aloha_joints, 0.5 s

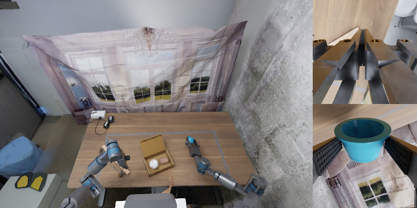R joints 147 -48 -165 -96 -1 55 -79, 657 -363 72, 92 -5 -39, 19 93 33, 66. L joints -128 -92 138 -114 -39 130 2, 391 170 169, 2 -10 -99, -96 -26 0, 0. Camera -67 -7 1304, 69 -4 -72, -5 -100 1
[-2.226, -1.612, 2.408, -1.994, -0.684, 2.274, 0.033, 0.00, 2.566, -0.835, -2.879, -1.667, -0.009, 0.959, -1.374, 0.71]

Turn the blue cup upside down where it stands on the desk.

[-2.226, -1.612, 2.408, -1.994, -0.684, 2.274, 0.033, 0.00, 2.515, -0.875, -2.884, -1.584, -0.089, 0.908, -1.693, 0.27]
